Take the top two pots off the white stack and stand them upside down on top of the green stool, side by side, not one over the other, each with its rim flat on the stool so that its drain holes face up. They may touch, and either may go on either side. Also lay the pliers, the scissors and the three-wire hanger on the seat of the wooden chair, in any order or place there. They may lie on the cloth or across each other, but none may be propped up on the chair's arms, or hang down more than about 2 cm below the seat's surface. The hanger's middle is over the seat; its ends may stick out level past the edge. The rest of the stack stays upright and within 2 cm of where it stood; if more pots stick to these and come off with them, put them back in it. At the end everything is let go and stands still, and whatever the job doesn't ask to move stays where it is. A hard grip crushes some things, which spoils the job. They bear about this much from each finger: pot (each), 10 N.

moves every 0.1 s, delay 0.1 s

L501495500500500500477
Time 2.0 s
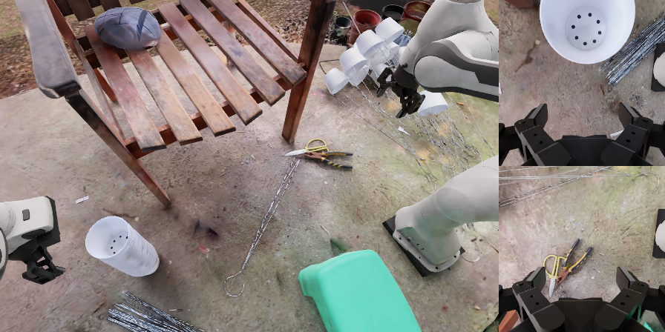C561 R606664394500600500544500410085e660578288 L391662283500600499543499410085e444578178

L502490501500500500477
L507483503500500500478
L513477503499501500493
L526474506499502499500
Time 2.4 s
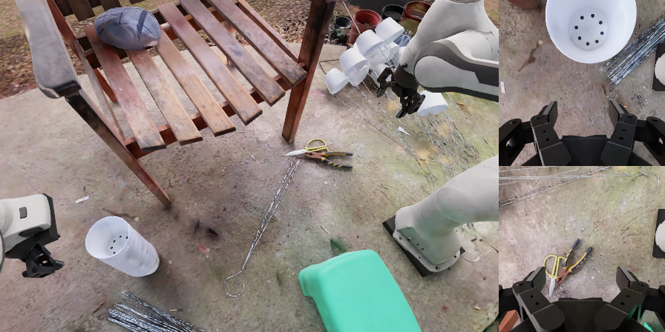C561 R606664394500600500544500410085e660578288 L390659285500600500543500409062e444578178

L538473510499503499500
L534480507
L538487508500502499500
L538493507500502498500
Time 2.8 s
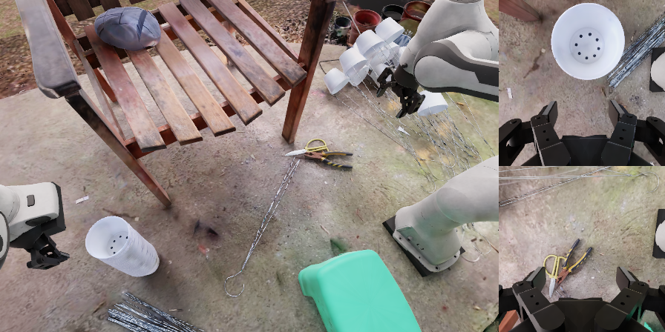C561 R606664394500600500544500410085e660578288 L398652288498600500539501408062e444578177

L538495507500502498500
L529497503
L526498502
L524499501499500497500
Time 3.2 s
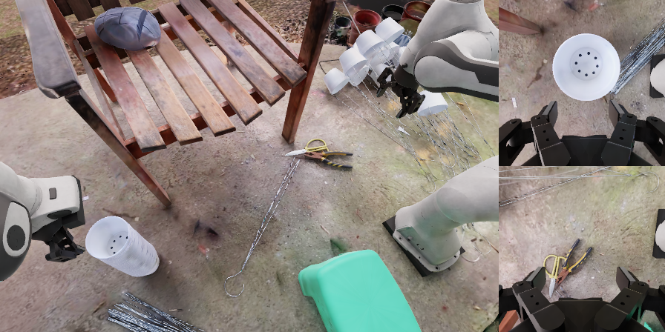C561 R606664394500600500544500410085e660578288 L406652291498600501536501407062e444579176

L524499501499501497500
L522500501
L520500501
L517500500
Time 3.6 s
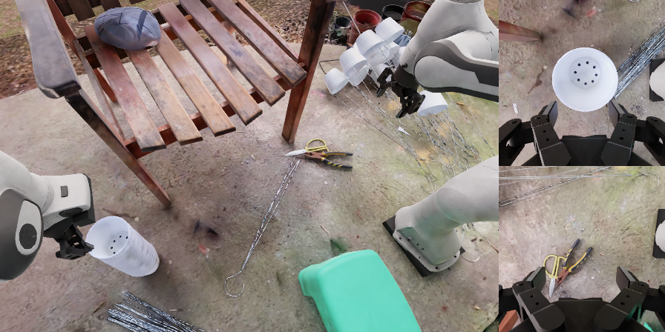C561 R606664394500600500544500410085e660578288 L410652292498600501534501406062e443579176

L517500501
L517500501499500498500
L517500502
L516500501
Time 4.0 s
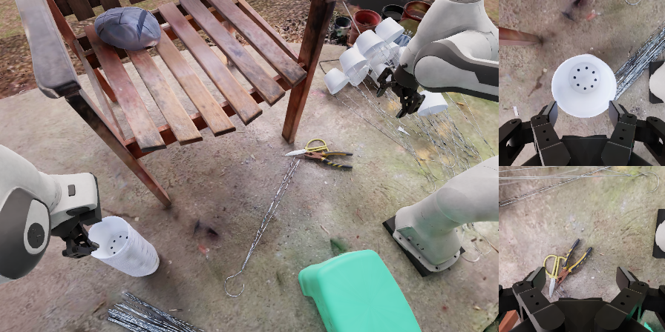C561 R606664394500600500544500410085e660578288 L413652293498600501533501406062e443579176

L513500501
L510500500
L509500500
L508500500
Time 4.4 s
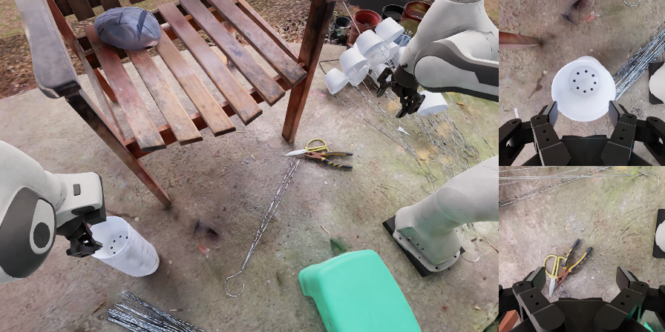C561 R606664394500600500544500410085e660578288 L414652293498600501533501406062e443579176

L508500500
L507500499
L505500499
L503500499
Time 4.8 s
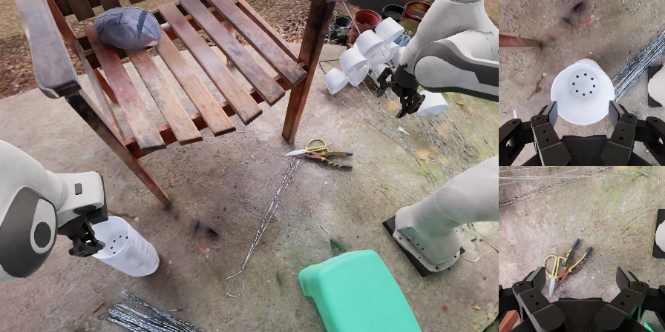C561 R606664394500600500544500410085e660578288 L416652293500600501534501406062e443579176

hold
hold
hold
hold
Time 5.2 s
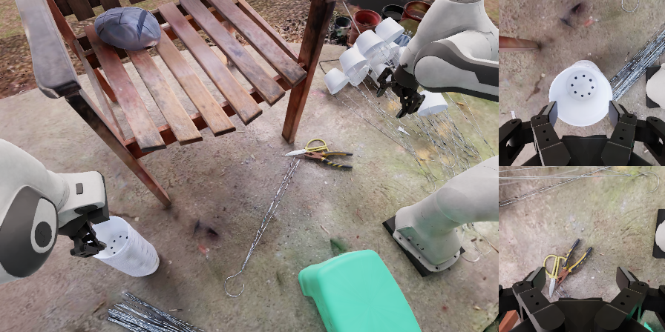C561 R606664394500600500544500410085e660578288 L416652293500600500534500406062e443579176

L499504501
L499508501
L498517501
L498524502
L497524502
L497525503
L497522503
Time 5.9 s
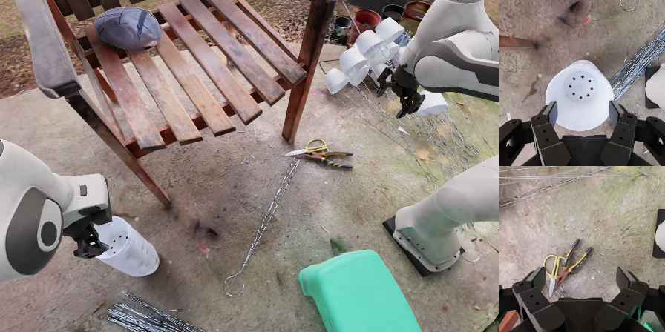C561 R606664394500600500544500410085e660578288 L416656293501600498534498406062e443578177

L498520503
L498518503
L498514503
L498514503
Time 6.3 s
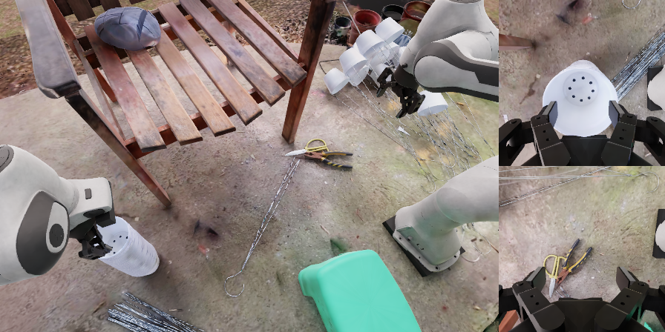C561 R606664394500600500544500410085e660578288 L416661293501600498535498406062e442577178

L498514503
L499514503
L499513502
L499512502
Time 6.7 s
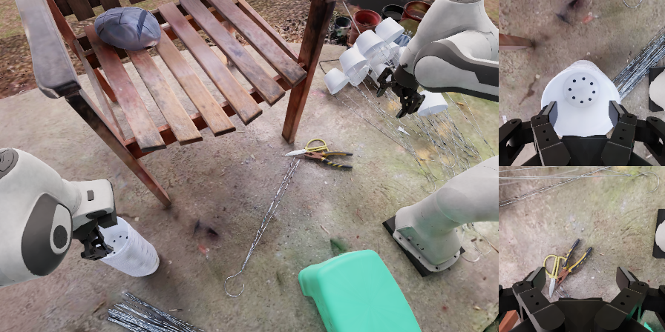C561 R606664394500600500544500410085e660578288 L416663293501600498535498406062e442577179

L499510503
L499508503
L499507503
L498507503
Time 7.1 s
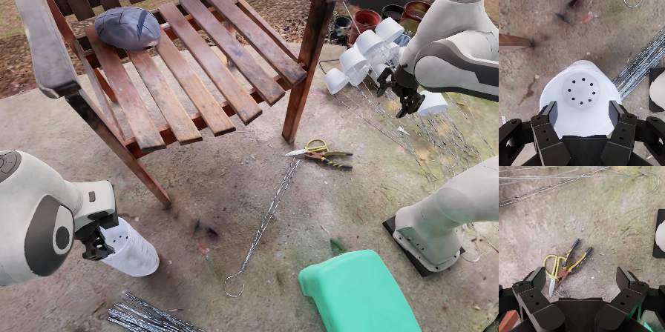C561 R606664394500600500544500410085e660578288 L416663293501600498535498406062e442577179

L498507503
L499506502
L499504500
L500502500
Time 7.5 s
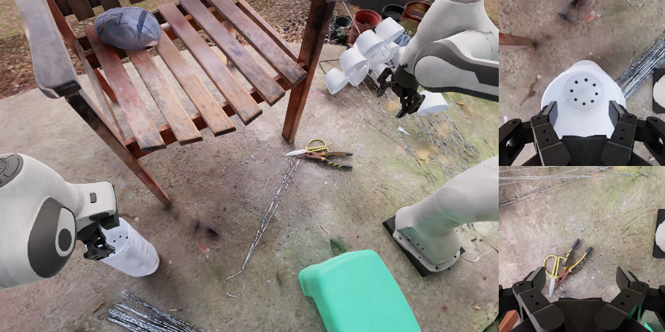C561 R606664394500600500544500410085e660578288 L415665293500600500535499406062e442577179

hold
hold
hold
hold
L500499500500501500516
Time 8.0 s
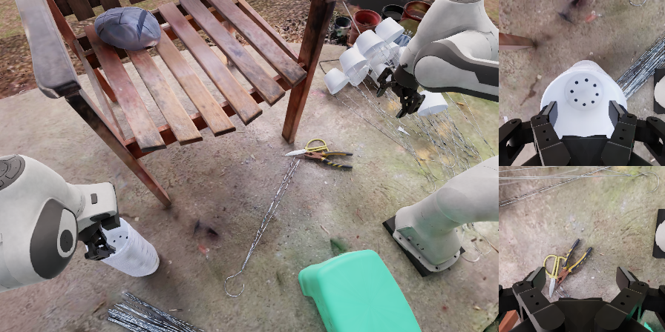C561 R606664394500600500544500410085e660578288 L415665294500600500535500406062e442577179

L500499500500501500516
L500499500500501500516
hold
hold
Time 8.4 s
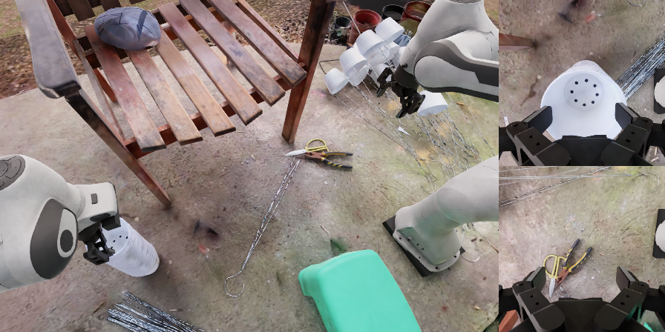C561 R606664394500600500544500410085e660578288 L416665294500600500534500406078e442577179

hold
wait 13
R497499497500499501500 L500496498
R493498495499497503500 L500492498
R485495488498494506500 L501482498
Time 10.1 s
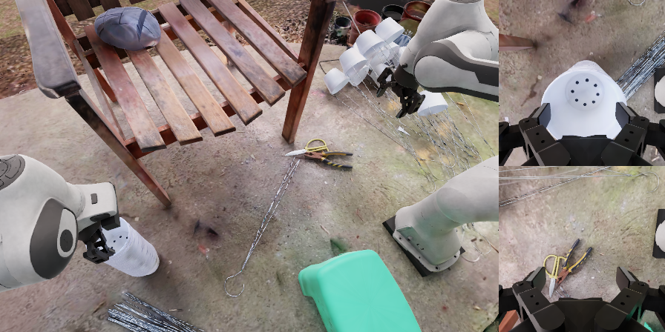C561 R606664394500600500544500410085e660578288 L416665294500600500534500406078e442577179

R477492482497491510500 L502472498
R468488474496487514500 L502460498
R464485469495485516500 L503452497
R472487472495487514500 L502459497
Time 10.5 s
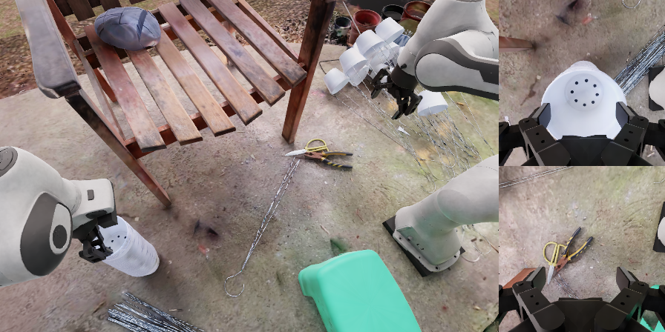C561 R598662389490599497552503415085e664579288 L417657293501600498533498406078e443578177

R472487470494486514500 L506462496
R469487468494485515500 L510465494
R472489470494487514500 L511470495501498500500
R470489468494486514500 L521473493500496500500
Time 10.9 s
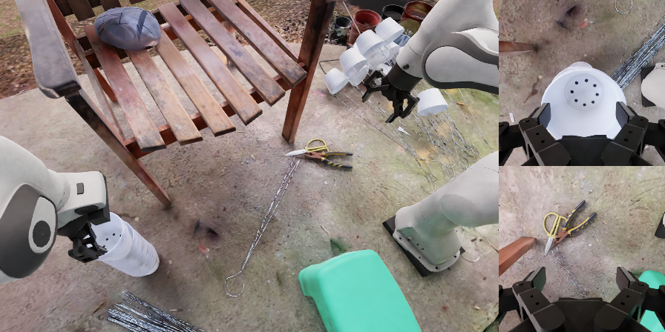C561 R589658382479597491562507422085e669580289 L419648291501600499532498405078e444580174

R468488466494485515500 L529476491499494500500
R472489470494486514500 L528481491499494500500
R470488468494485515500 L533486490497492500500
R469487467493484516500 L536490489496490498500
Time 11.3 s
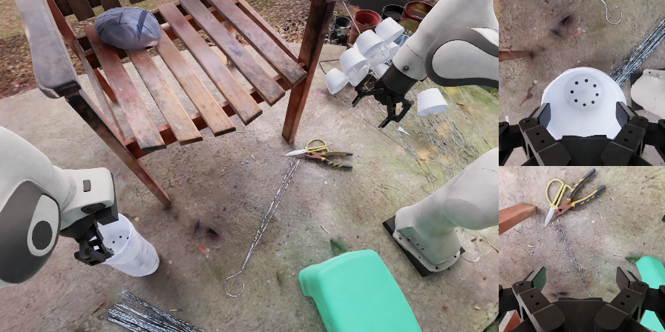C561 R580655375468593483571512431085e674581291 L428643288503600496535495406078e444581172

R472489470494486514500 L532493491496490498500
R471488469494486515500 L532494493494488498500
R468486468494485516500 L532494493492485497500
R471487472495487514500 L527494496493486497500
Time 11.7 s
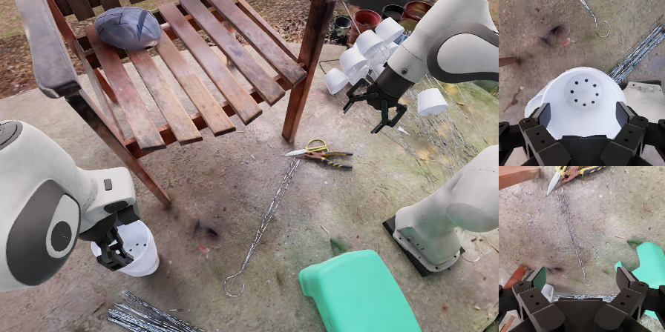C561 R571651366459587473578519441085e677581295 L439642284507599490543488410078e445581172

R469487472495486515500 L527495499491485496500
R466486472494485516500 L527496501489483494500
R470488476495487514500 L522497503489484495500
R467489476494487514500 L523497505488483494500
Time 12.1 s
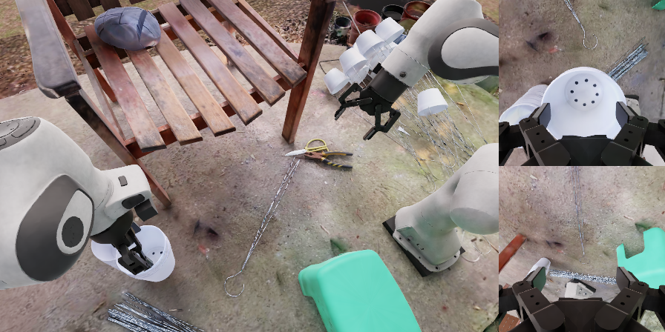C561 R564648359452580465582527450085e680581299 L447642281514598484552479417078e446581173

R464489475494486515500 L524497506488482493500
R467491479494487513500 L521497507489484493500
R464491478494486513500 L521498507489484493500
R462490478494485514500 L522498507489482492500
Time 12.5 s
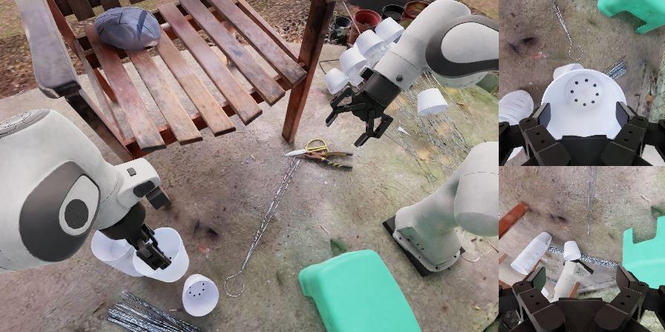C561 R556644351447571455584536459085e682580305 L455642281525594476560466427078e445579177

R465491481495487512500 L519498507490484493500
R463491480495486513500 L520498507490483492500
R461490478495486514500 L522498507489482491500
R465492481495487512500 L519498507490484493500
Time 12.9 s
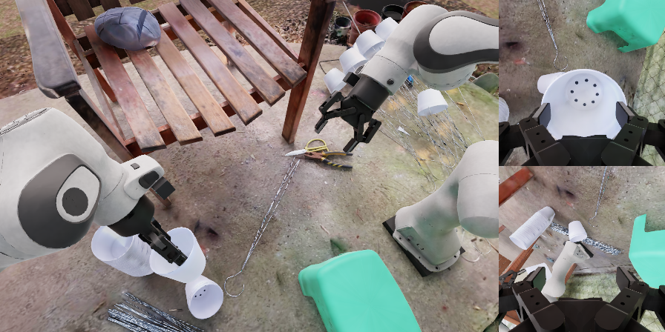C561 R546639342445560443583547470085e678578313 L464641281540588473565452442078e444577180

R463493479495486513500 L521500506490483492500
R461492476495485515500 L525502506489481490500
R468494481496488513500 L518503504491484492500
R471497480498488514500 L520505504491483491500
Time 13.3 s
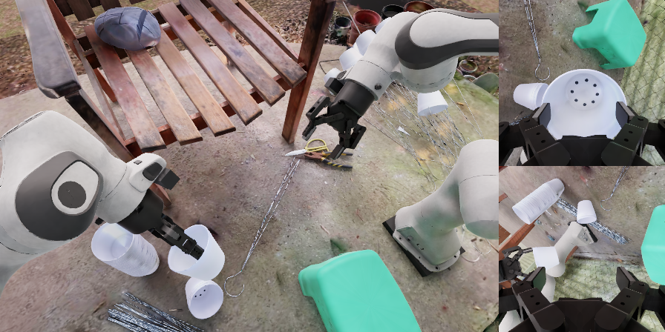C561 R537636335445551433579558479085e673575319 L472639282553580472567440456078e444576182

R473498478499488517500 L523505506490480489500
R476500474501488521500 L528505507491477487500
R479504472503489523500 L530506508492476486500
R483509473504491524500 L530507508493475486500
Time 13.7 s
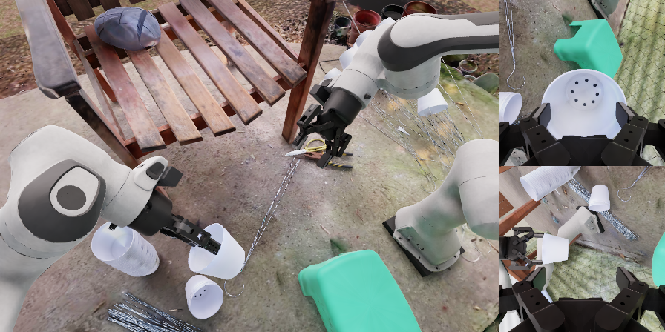C561 R531635328445541427568573489085e668573323 L482639283570567475561426473078e444577181

R486513473505492525500 L531508506494475486500
R490516473506493525500 L530508504495475487500
R492517472507493525500 L530508503496476488500
R492517472507494525500 L525507501496478490500
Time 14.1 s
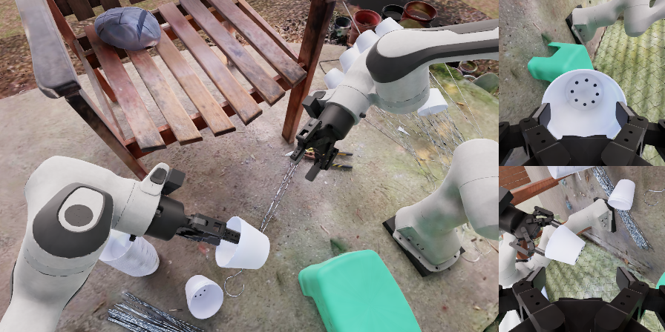C561 R527637319442531425547588500085e666573325 L493639285585551488550414489078e445579177

R492516472507494526500 L521507500496480492500
R491516473507494526500 L514506500497484494500
R491517474507494525500 L508506500497487497500
R491518473507494525500 L503506501498491499500
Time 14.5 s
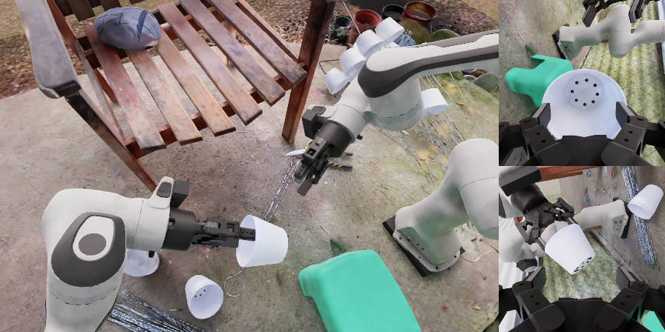C561 R525640311440521423520597510085e663572327 L500639285591542499542409497078e446582171

R491517473506493525500 L499505501498493501500
R491517472506493525500 L498505502498495502500
R490516473506493525500 L498505502498495502500
R490516473506493525500 L498505502498495502500
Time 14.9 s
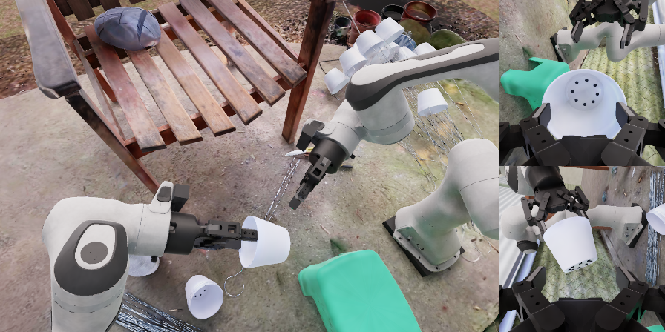C561 R523643302442511419493598518085e657571328 L500639285591541500541409498078e446583169

R489516472506494525500 L498505502498495502500
R487514472505495522500 L499504500498496502500
R484513471505495520500 L499502499
R481510472504496515500
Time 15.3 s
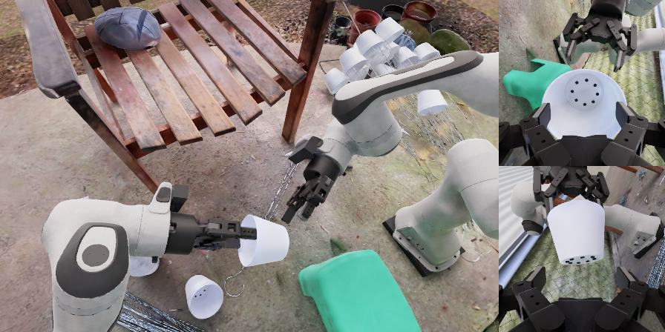C561 R522646294446503416468592523085e648570328 L500640286591542503542409502078e446584168

R480508474503498510500
R480506477502498507500
R485505483501499504500
R486504486
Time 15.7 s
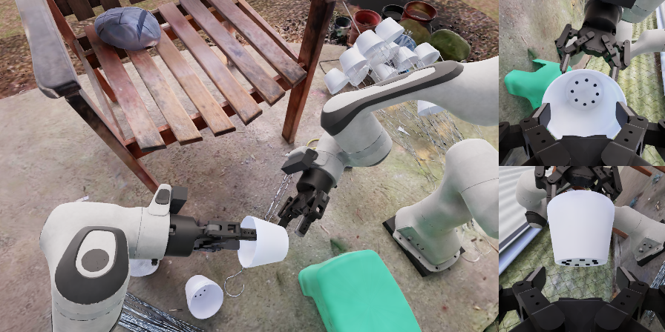C561 R519647287448501414460588525085e642570327 L499640285590543504543410502078e446585167

R488504488
R488504488
R488505488
R488506489
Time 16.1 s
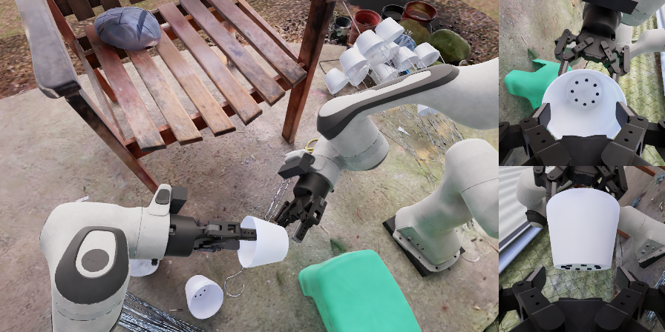C561 R517647285449500414459588524085e640570327 L499640285590543504543410502078e446585167

R488507489
R488507489
R489507491
R490507493
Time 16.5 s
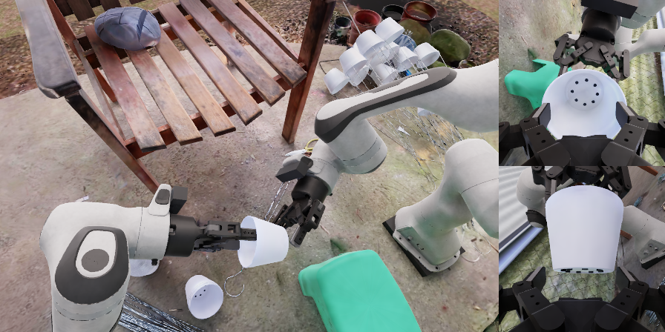C561 R516647283449499414459588524085e639570326 L499640285590543504543410502078e446585167

R491507495
R491507496
R493506496
R495505497
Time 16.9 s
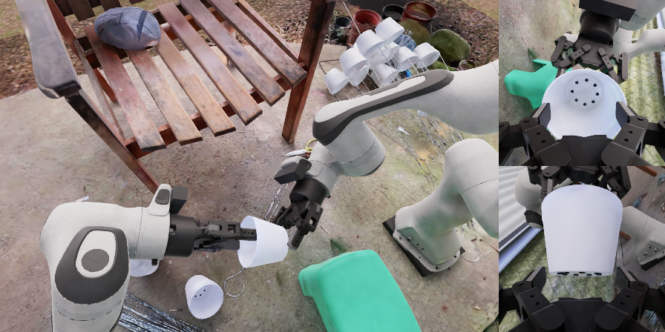C561 R514648282448500414459588524085e637570326 L499640285590543504543410502078e446585167

R497502499
hold
R500498501
R501498501
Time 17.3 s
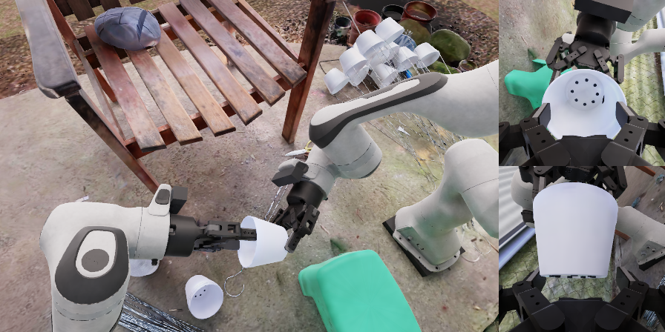C561 R513649281448500414459588525085e636570325 L499640285590543504543410502078e446585167

R502498501
R502499501
R502499501
R502499501
R502499501
R502499501
R502499501
R502499501
R502499501
R502499501
R502499501
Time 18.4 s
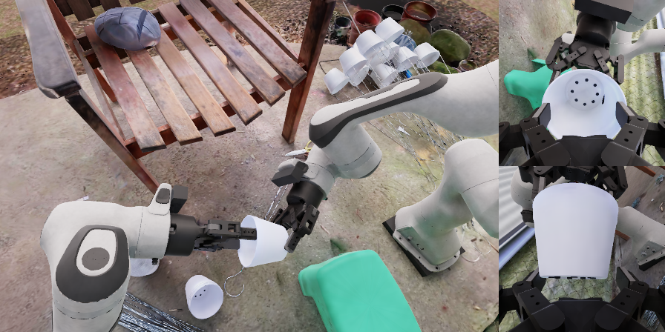C561 R513648281448500414459588525085e636570325 L500640286590542503542409502078e446584167

R502499501
R502499501
R502499501
R502499501
R502499501
R502500501
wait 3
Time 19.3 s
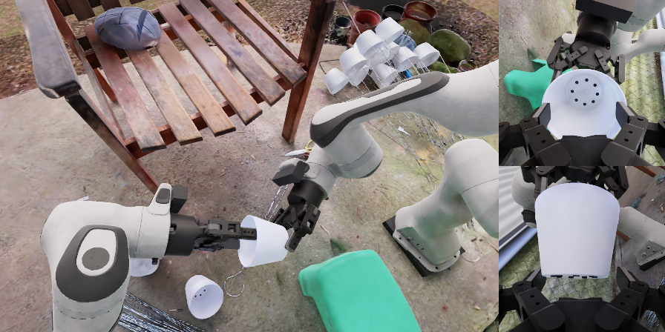C561 R514648281448500415459588525085e636570325 L500640286590542503542409502078e446584167

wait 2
R499499498
R499499497
R497498493
R496497490500501499500
R496497489
R496497487
R496497486
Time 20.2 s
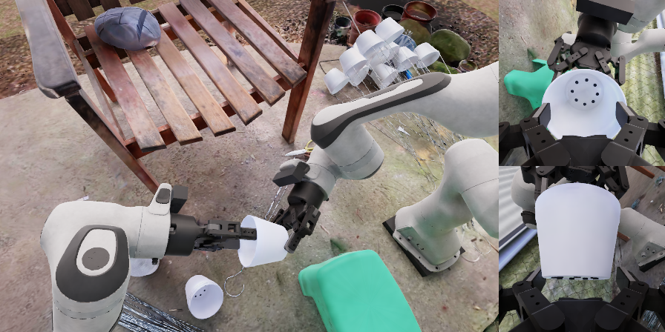C561 R513648280447500415459588525085e637570325 L500640286590542503542409502078e446584167

R495497485500500498500
R495498486
R495498486
R495497489
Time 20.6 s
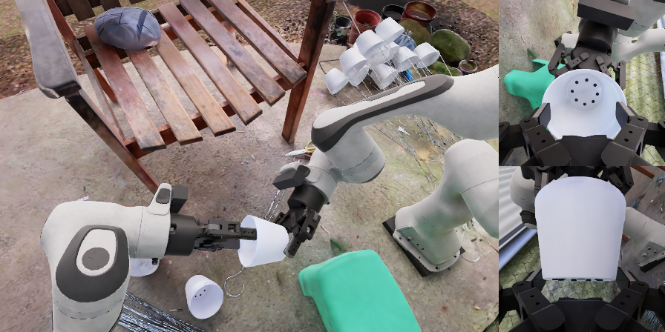C561 R513648278447500415460588526085e637570325 L500640286590542503542409502078e446584167

R495497491
R495497493
R495498493
R495498493
R495498494
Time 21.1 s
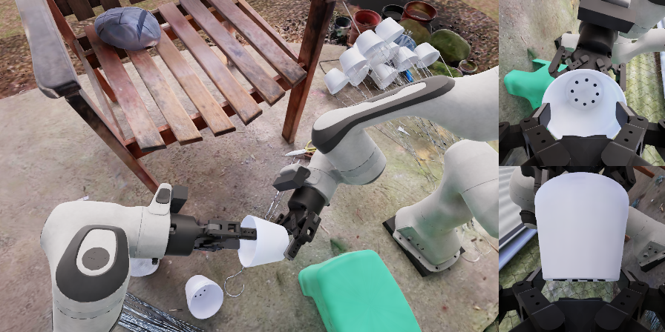C561 R513647277447500415460588526085e637570325 L500640286590542503542409502078e446584167

R496498496
R496499498
R497501500
R498502500
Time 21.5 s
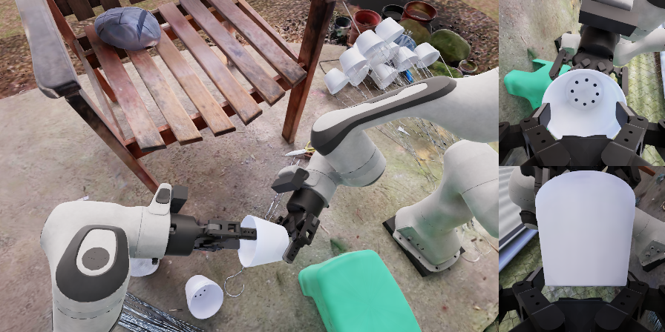C561 R512646276447501415461588525085e637570324 L500640286590542503542409502078e446584167

R499503500
R499503500
R499503500
R499503500
R499503500
R499503500
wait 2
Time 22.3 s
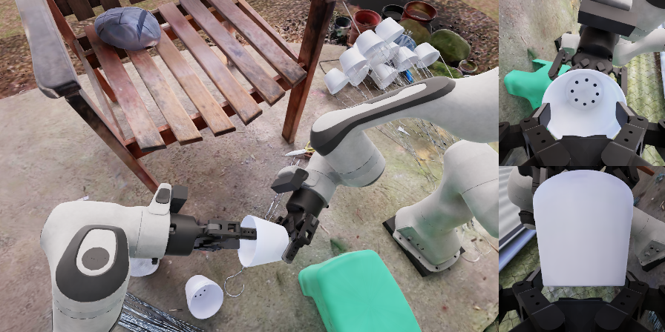C561 R512647276447501415461589525085e637570324 L500640286590542503542409502078e446584167

hold
hold
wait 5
R501500500500500500475
R501499500500500500475
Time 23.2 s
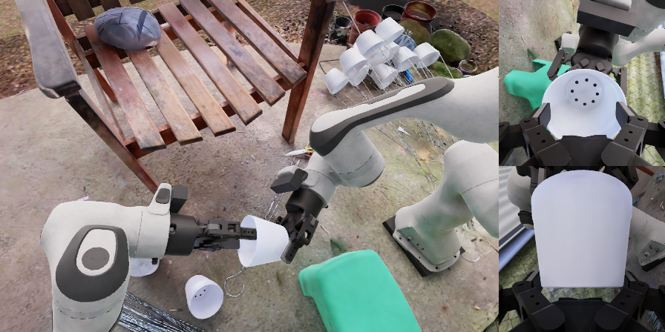C561 R512647276447501415461589525084e637570324 L500640286590542503542409502078e446584167

R501499500500500500477
R501499500500500500492
R501499501
hold
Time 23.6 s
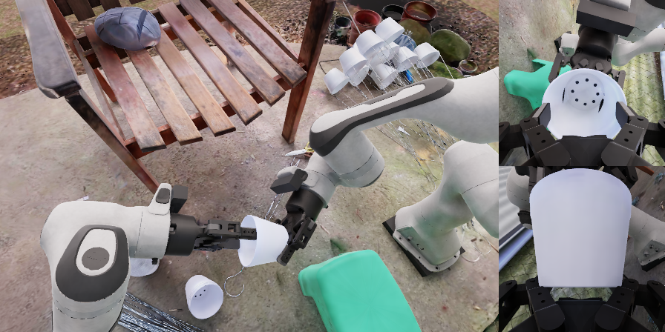C561 R512647276447501415461589525061e636570324 L500640286591542503542409502078e446584167

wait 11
L499501500500500500495
L499500499500500500495
L495499499500500500495
L493497499
R501499499 L492497499
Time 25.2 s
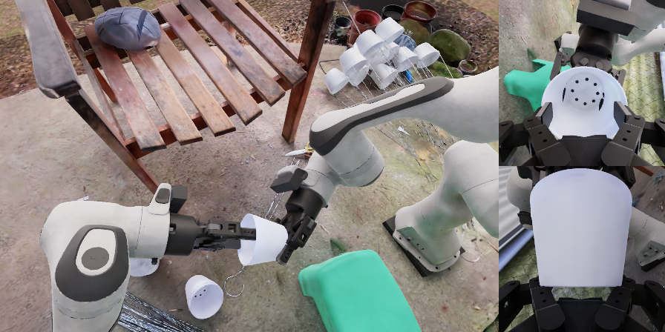C561 R512647276447501415461589526061e637570324 L499640286590542504542409502073e446584167

R501499498 L490496499
R501499498 L500500500
R501500498 L500500500
R501500498
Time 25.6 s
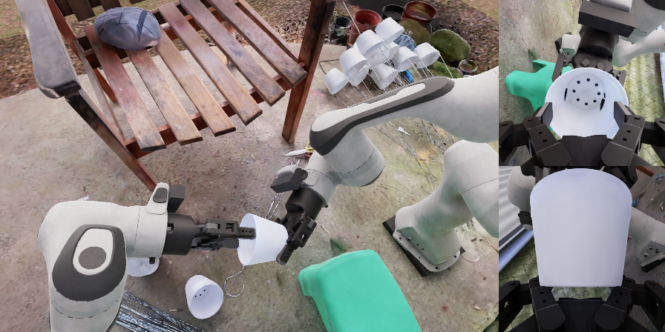C561 R512647276447501415461589525061e637570324 L498640286590542504542409502073e446584167

hold
R504501497500500498500 L498499500
R506501496500500496500 L494497500
R512503493500500491500 L490496500500500501500
R517505491500500487500 L486495500501501502500
R526507488501500481500 L483495500502501504489
R532509485501500477500 L482494501502502506489
